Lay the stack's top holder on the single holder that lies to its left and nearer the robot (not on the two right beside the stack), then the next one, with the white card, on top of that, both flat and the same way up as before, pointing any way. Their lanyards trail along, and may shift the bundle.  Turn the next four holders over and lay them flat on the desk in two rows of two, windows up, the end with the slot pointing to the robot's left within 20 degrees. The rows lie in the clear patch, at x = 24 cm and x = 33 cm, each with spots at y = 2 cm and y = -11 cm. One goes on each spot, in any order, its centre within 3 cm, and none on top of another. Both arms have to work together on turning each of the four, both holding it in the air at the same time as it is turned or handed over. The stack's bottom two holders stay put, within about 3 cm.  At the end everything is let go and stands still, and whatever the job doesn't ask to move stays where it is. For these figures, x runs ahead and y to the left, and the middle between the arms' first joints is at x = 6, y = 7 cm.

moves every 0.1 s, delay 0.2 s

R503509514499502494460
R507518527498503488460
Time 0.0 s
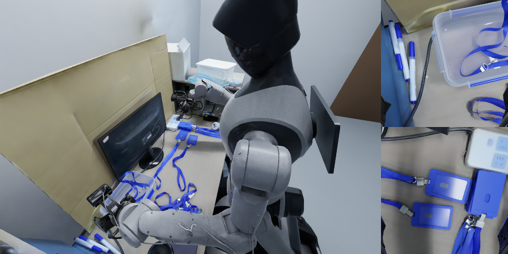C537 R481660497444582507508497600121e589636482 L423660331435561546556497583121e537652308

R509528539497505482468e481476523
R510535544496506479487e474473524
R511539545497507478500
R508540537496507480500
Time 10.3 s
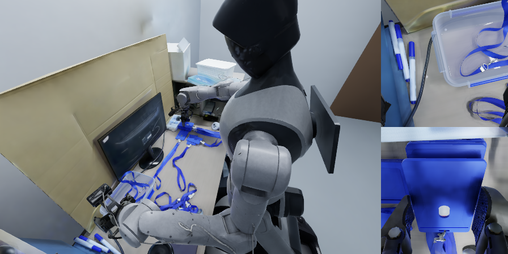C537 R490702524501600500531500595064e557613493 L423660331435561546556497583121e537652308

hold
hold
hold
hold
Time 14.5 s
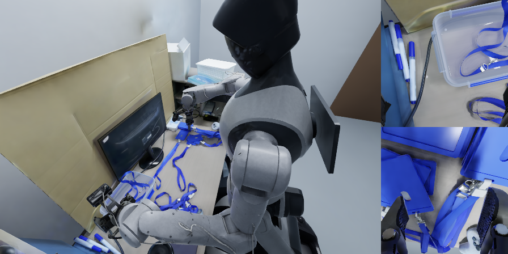C537 R498696508505600498509501600076e569608499 L423660331435561546556497583121e537652308

R483512530501512502500e472502490
R490515519501507501500
R493516508500504501500
R497510501
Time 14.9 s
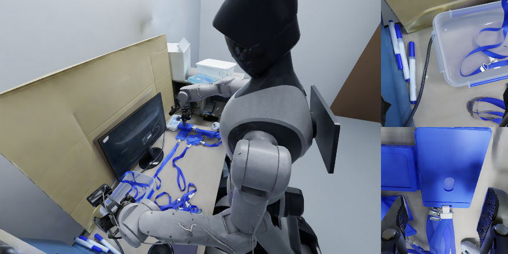C537 R491700523501600500528500596076e560609496 L423660331435561546556497583121e537652308

R499503499
hold
hold
hold
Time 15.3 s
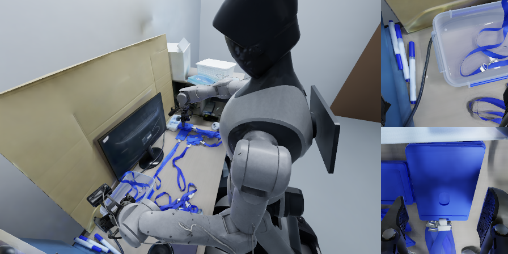C537 R490703524500600500531500595076e556611493 L423660331435561546556497583121e537652308

hold
R497504501500501500500
R495509502
R496510501
R499508500
R501505500
R501503500
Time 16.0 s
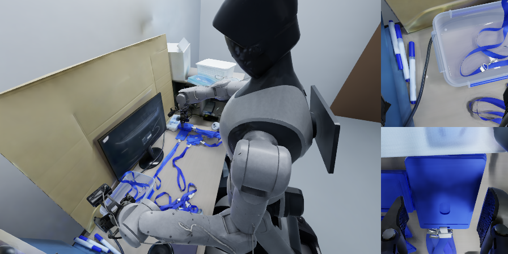C537 R488706524500600500532500595076e553612492 L423660331435561546556497583121e537652308

hold
hold
R501501501501501499483
R501501501501501499483
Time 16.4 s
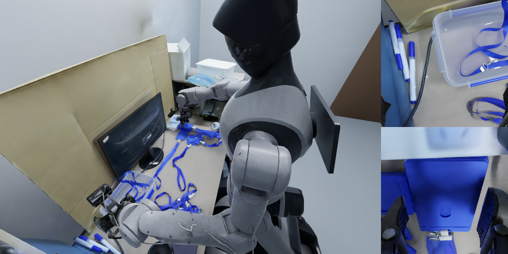C537 R488706524500600499532500595076e553612491 L423660331435561546556497583121e537652308

R501500500500500500490
hold
hold
hold
